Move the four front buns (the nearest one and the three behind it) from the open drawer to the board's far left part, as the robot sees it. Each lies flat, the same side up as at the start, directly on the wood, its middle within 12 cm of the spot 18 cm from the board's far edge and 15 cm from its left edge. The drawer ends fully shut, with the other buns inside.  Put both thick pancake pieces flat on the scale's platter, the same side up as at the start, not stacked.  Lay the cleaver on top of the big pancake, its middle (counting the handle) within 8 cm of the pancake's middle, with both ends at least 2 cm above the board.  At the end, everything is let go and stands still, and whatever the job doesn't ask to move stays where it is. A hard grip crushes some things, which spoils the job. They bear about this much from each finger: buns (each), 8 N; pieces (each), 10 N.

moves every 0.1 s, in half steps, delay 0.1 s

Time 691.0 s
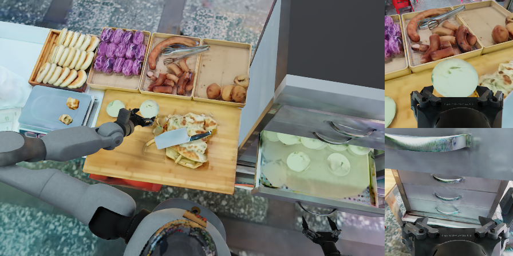C570 R627772249503556583600497499102e552743139 L446778369532568566590500457088e366660284

L441538525500466500500
L442542524500468500500
L444542523500470500500
L447552519499474503500
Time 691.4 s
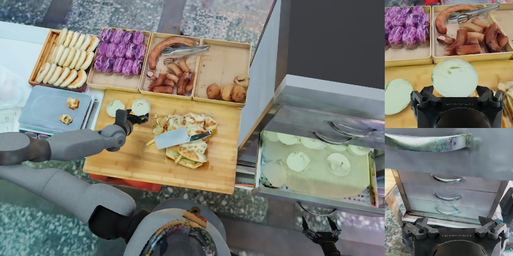C570 R627772249503556583600497499102e552743139 L434786374515568572598499480088e365668286

L456558519501480502500
L463558515500484500500
L472536510498490501500
L485530506
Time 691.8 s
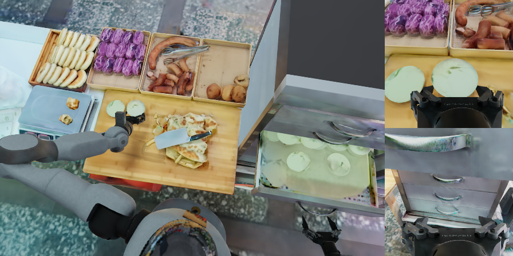C570 R627772249503556583600497499102e552743139 L426796378506568573600499493088e364678288

L493532504
L496536500
L494528501
L494522501
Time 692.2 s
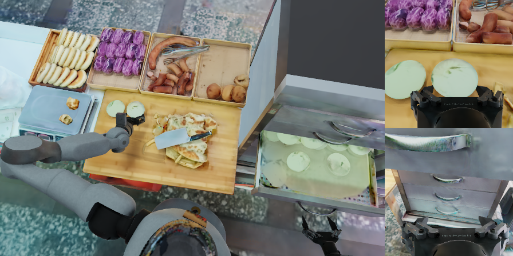C570 R627772249503556583600497499102e552743139 L425802378505568573600500494088e364683289

L494518501
L496516500
L497514499
L497514499
